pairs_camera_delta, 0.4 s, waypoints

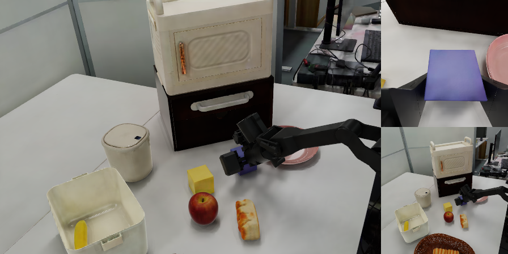R 161 97 1209, -24 20 95, 91 -30 29, 55. Camera 797, -8 -83 -55

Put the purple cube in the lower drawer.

position x=+0 y=+7 z=+3 rotation rx=-0.3 ry=-0.1 rz=-0.1 grip=-41
